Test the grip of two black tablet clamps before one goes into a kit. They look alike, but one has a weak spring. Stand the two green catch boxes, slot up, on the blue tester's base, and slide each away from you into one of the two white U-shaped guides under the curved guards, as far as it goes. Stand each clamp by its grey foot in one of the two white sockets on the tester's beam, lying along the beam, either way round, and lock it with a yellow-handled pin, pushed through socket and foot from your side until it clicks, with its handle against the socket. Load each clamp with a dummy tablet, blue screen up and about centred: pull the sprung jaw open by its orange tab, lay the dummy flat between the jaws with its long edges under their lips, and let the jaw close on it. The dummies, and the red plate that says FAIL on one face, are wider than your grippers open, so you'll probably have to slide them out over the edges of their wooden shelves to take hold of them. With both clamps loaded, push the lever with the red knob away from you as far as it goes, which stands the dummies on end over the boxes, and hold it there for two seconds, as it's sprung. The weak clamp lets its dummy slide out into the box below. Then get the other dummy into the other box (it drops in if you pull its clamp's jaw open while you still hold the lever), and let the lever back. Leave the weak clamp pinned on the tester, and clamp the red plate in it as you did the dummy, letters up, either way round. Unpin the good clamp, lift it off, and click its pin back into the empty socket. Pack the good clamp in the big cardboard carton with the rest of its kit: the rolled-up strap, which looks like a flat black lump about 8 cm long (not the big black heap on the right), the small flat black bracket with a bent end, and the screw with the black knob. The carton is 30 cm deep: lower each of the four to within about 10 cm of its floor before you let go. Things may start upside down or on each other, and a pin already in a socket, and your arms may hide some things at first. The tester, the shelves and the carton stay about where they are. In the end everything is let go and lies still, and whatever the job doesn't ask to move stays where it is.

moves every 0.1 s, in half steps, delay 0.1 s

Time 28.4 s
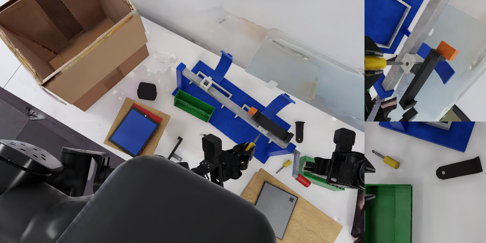C579 R622719251499600500594501467031e603626190 L560687268578536551561435455018e432658245

hold
hold
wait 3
R501518502 L503500505
R501534502 L505500509
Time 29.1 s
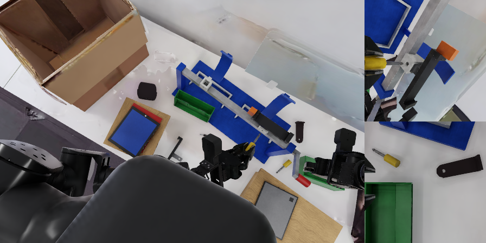C579 R623719251500600500594500467031e603625190 L560687269578537551561435455018e432658245

R496542500 L504498507
R496540502 L504498503
R498540501 L508498507
R499540503 L512498514e510500519
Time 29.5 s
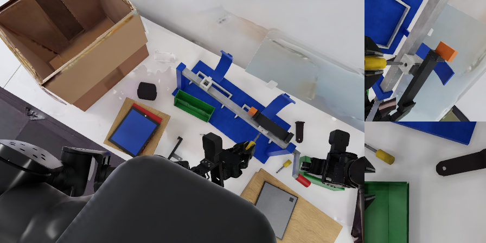C579 R623727251500600501594500467031e602627192 L560687270577537552561435455018e433658246

R498524501 L515494519e514498522
R498508501 L517494518
L517498523
L518498525
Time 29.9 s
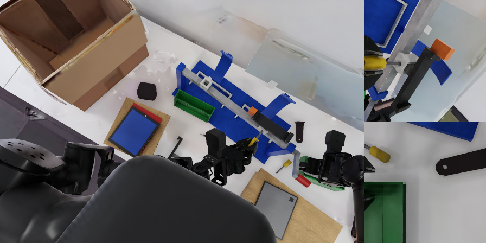C579 R623731251500600500594500467031e601628194 L563687273578537551561435454018e435658249

Re508492498 L514498518
Re508490498 L511498517
R503500496 L510498515
L510498515
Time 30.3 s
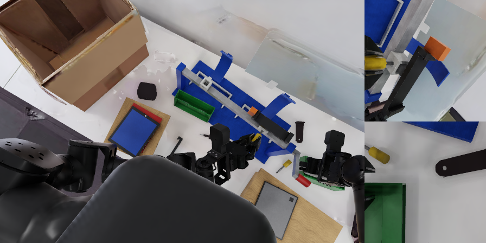C579 R622732251500600500594500467031e601627195 L565687276578537551561435454018e438658251

L508500511e509498520
R500500500502500499468 L508498511e509496522
R500500500502500499468 L508498511
R499500498500500500480 L508498511
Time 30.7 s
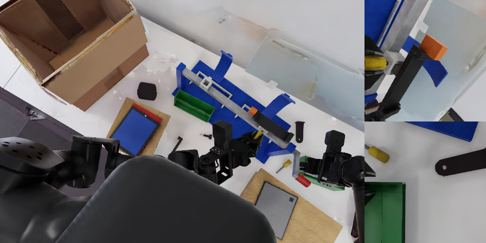C579 R623732251500600501594500467011e601627194 L567687278578537551561435455018e439658253

L506500508
L503498505
hold
hold
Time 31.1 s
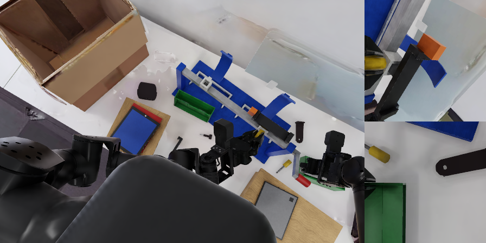C579 R623732251500600501594500467003e601627194 L568687279578537551561435454018e440657254

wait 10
L501498502500500500517
L501498502500500500517
L501498502500500500514
hold
hold
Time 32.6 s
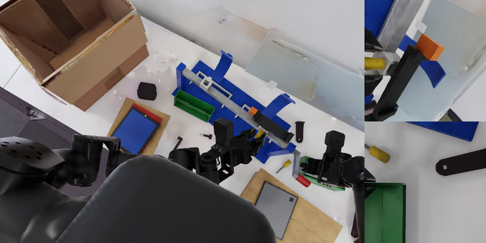C579 R623732251500600501594500467003e601627194 L568687279577537551561435455032e440657254

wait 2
L481502476
L462502454
L459508447
L451520463495504512500
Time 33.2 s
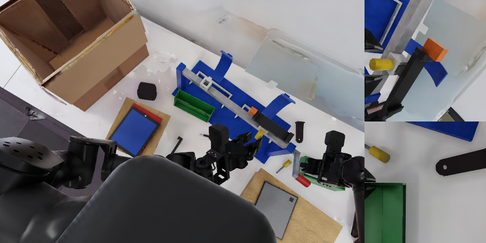C579 R623732251500600501594500467003e601627194 L563686275577536552561435454033e436657253

L439530475492506523500
L446526483492506520500
L450526490491506521500
L442536497490508528500
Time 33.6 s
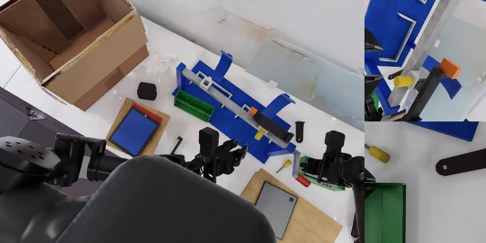C579 R623732251500600501594500467003e601627194 L552692270573550547568442456033e428656255

L454524504495506521500
L456522507494504519500e473490512
L447534503491506525500e469488514
L454528506492504520500
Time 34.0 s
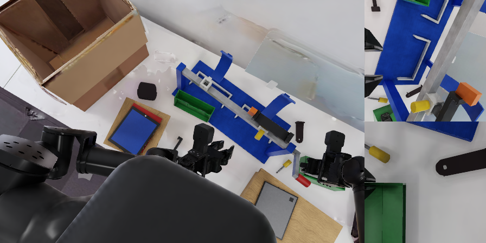C579 R623732251500600501594500467003e601627194 L542699270565565540576452456033e421653259

L455526506492504520500
L446534504492506527500
L455524508495506521500
L456524507494506519500
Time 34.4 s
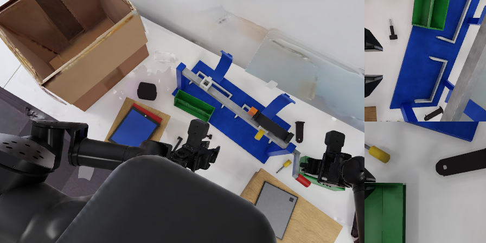C579 R623732251500600501594500467003e601627194 L531706270554578533581462456033e417651263

L445534507492506527500
L455526510493504522500
L457524509493504522500
L445534507492506527500e493494508
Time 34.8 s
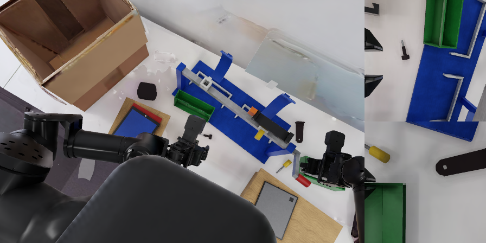C579 R623732251500600501594500467003e601627194 L522711271541587526585473454033e414648267

L455528510495504521500e493496504
L455528508492504520500
L451532501492506523500
L455528513495504521500
